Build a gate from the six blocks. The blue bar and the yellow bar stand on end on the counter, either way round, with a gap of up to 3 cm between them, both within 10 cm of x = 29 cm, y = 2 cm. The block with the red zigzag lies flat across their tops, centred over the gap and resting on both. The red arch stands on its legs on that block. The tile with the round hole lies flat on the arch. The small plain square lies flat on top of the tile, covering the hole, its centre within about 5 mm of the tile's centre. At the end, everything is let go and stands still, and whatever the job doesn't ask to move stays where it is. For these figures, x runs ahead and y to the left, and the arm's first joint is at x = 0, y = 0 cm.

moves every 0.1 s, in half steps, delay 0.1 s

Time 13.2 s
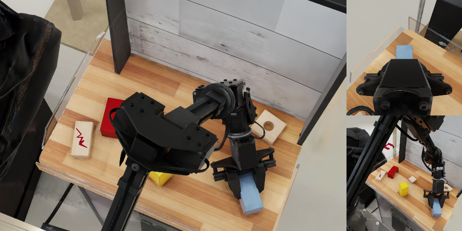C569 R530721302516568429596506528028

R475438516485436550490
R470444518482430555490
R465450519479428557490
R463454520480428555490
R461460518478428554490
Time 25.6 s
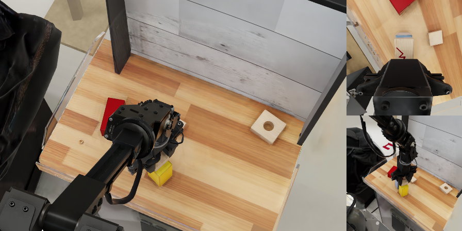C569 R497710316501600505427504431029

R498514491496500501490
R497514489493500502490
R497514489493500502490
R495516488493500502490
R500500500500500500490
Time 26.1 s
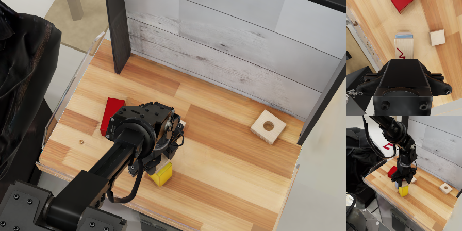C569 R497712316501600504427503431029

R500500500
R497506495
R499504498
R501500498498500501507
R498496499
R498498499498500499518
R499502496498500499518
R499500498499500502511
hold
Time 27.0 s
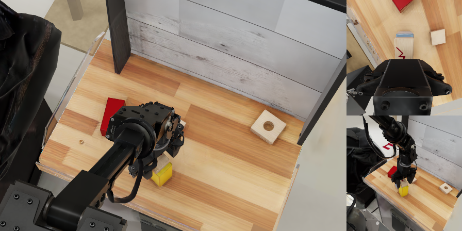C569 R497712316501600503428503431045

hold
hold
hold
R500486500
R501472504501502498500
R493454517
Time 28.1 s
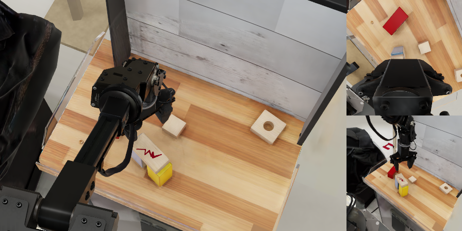C569 R491701331502600504411504455046

R441544558498580499500
R438556528500582500500
R451554498500556500500
R468552482498532499500
R482538482498516501500
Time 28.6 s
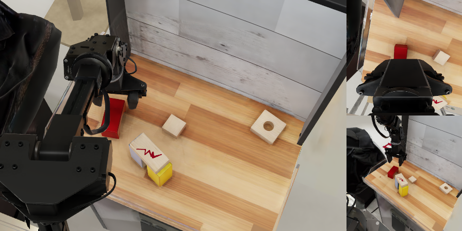C569 R481711338505600502401505511046

R492522491
R496510499
R494506498
R496504499
R496502499
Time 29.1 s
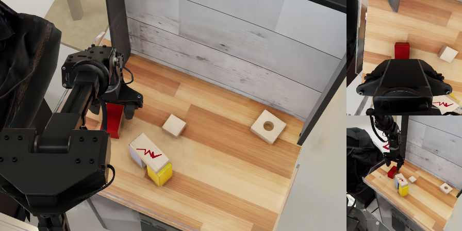C569 R480715336505600501401505515046

R496502499
R496504499
R496502499
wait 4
R498510499
R496522499
R495536496
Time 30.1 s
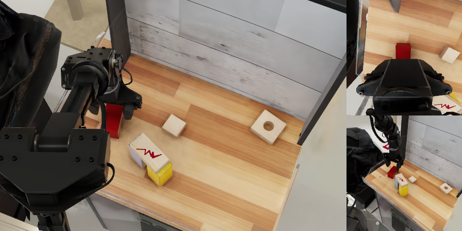C569 R479717336505600501401504514046

R494544498500504500500
R497538497
R501528498
R501518498498500499460
R501512498498500499460
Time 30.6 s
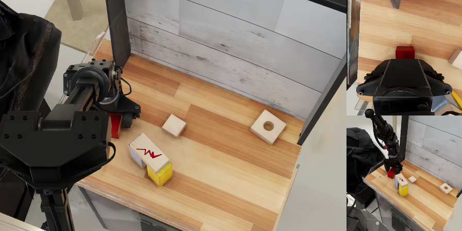C569 R478725336505600501401504516039

R500504500500500500469
R499502502500500500472
R500502500500500500472
R500502500500500500472
R501480511502500499490
R501458517506500500490
R496420505504480499490
R493392494502460499490
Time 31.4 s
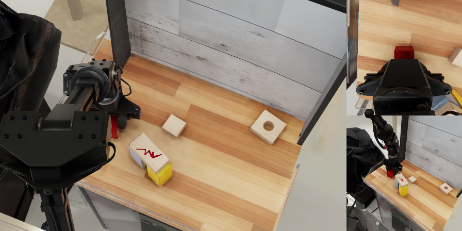C569 R478722335504600499401504515029

R494380484504428499490
R496382470502408499490
R518400459502404499490
R540416455503404497490
R573470444499444496490
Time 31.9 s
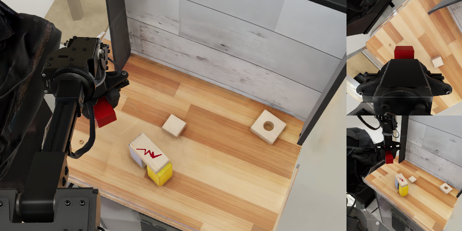C569 R477694329501600504424503436029

R603516440499486498490
R586546448
R557556460
R529538477
R512522489
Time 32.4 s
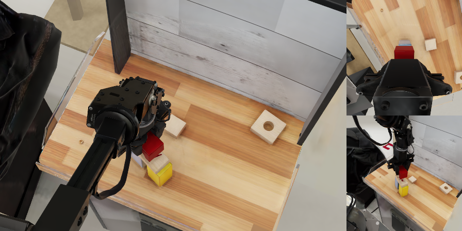C569 R493702319501600504427504432029

R507508498
R504502499
R505498497
R505498497
R507498498
R505498497
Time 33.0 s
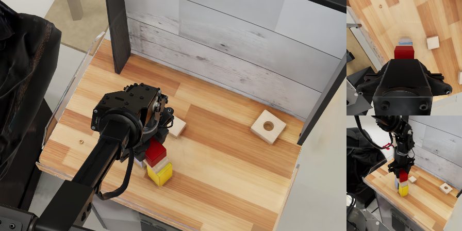C569 R493704319501600504427504432029

R504498499
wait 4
R501506498
R501512498
R501512498
R502514499
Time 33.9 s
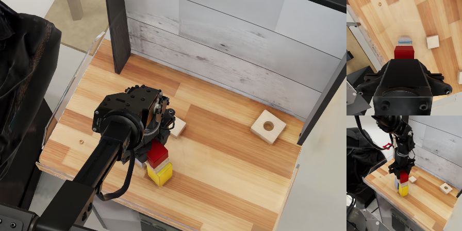C569 R494704318502600504428504431029

R501512496
R501512496498500501490
R501510498
R499512498496500501490
R499512498
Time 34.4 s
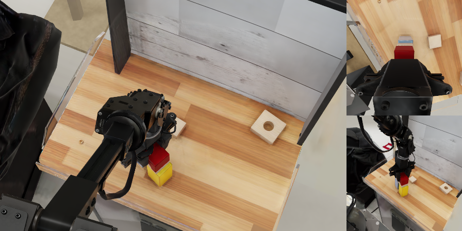C569 R494707318502600503428503431029

R499512496495500503490
R500500500500500500490
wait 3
R499498502499500502507
R501492502
R501494502500500500517
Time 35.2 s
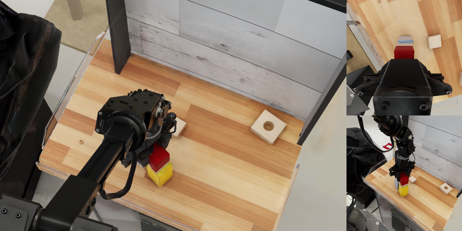C569 R494707318502600503428503430029

R500496500498502499517
R500498500498502499511
hold
hold
hold
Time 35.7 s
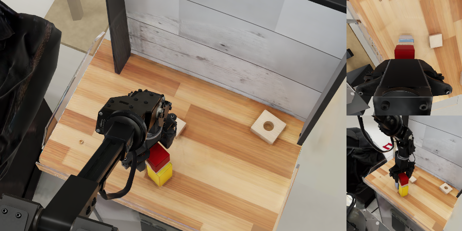C569 R494707317502600502429502430045

hold
R500482506502500501500
R502466513504500499500
R506438508507500498500
R506416495
R537426480509516496500
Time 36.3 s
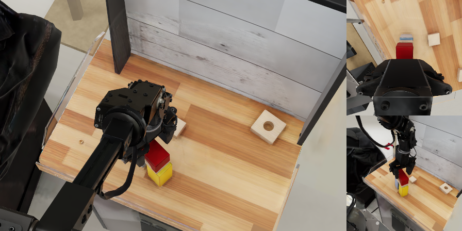C569 R494699317501600500428501430045

R570448466510530495500
R590494484514560494507
R597526516523582492507
R596548536524584495507
R592560543523582498500
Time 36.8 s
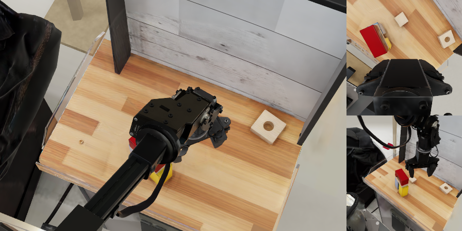C569 R514694316510599512405513470052

R585564550525578501500
R582564553524574503500
R579562556527574506500
R579560558529574506500
R559556542523554507500
